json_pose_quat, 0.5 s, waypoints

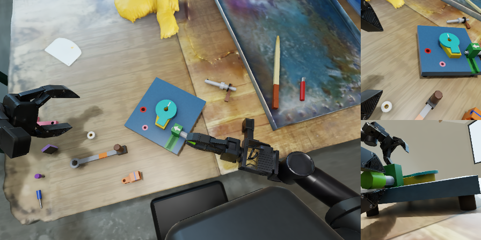R 304 -29 67, 49 87 0, -13 7 -99, 27. L 447 282 172, 23 -57 -79, -60 56 -58, 93. Camera 170 38 709, 31 -8 -95, -25 -97 0
{"right": {"position": [0.304, -0.029, 0.067], "rotation": [0.694, -0.670, 0.232, -0.127], "gripper": 0.027}, "left": {"position": [0.447, 0.282, 0.172], "rotation": [0.006, -0.341, 0.882, -0.326], "gripper": 0.093}}

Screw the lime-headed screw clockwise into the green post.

{"right": {"position": [0.305, -0.027, 0.073], "rotation": [0.692, -0.674, 0.216, -0.142], "gripper": 0.040}}
